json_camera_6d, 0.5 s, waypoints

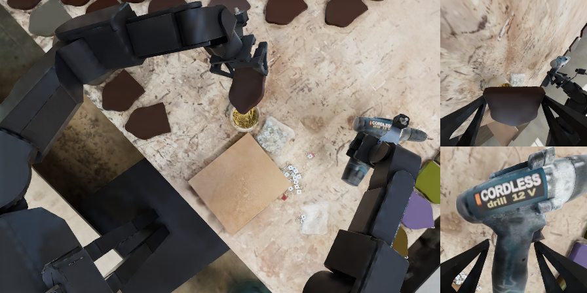R 391 13 767, 10 -10 99, 89 46 -5, 76. L 70 -184 709, 51 39 77, 82 6 -57, 92. Camera 819, 0 -10 -100
{"right": {"position": [0.391, 0.013, 0.767], "rotation": [0.447, -0.884, -0.134, 0.888, 0.457, -0.049], "gripper": 0.076}, "left": {"position": [0.070, -0.184, 0.709], "rotation": [0.273, -0.918, 0.288, 0.817, 0.064, -0.573], "gripper": 0.092}}

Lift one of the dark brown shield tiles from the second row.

{"right": {"position": [0.395, 0.008, 0.795], "rotation": [0.445, -0.882, -0.158, 0.889, 0.457, -0.044], "gripper": 0.036}, "left": {"position": [0.156, -0.148, 0.675], "rotation": [0.251, -0.911, 0.328, 0.689, -0.070, -0.721], "gripper": 0.076}}
